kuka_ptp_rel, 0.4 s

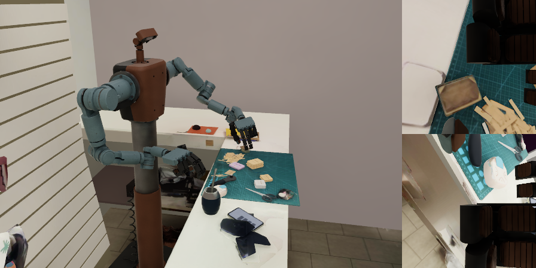R joints 93 -100 28 62 -99 -90 -63, 376 -213 88, 31 19 -93, -66 75 -6, 83, tips -75 -61 116, -96 -156 118, -74 -170 114, -14 -81 61, 6 -92 53. L joints -120 -56 -55 52 -138 -58 -55, 496 290 63, 11 16 -98, 76 -66 -2, 92, tips -77 63 115, -95 167 113, -71 180 110, -12 82 61, 8 92 53. Camera 949 -1674 855, -32 88 -34, 94 35 0

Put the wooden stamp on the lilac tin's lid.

R: GRIP(85.0)
L: PTP_REL {A1 -2.01, A2 3.29, A3 3.80, A4 -1.65, A5 -4.56, A6 -1.60, A7 1.55}
L: GRIP(94.0)
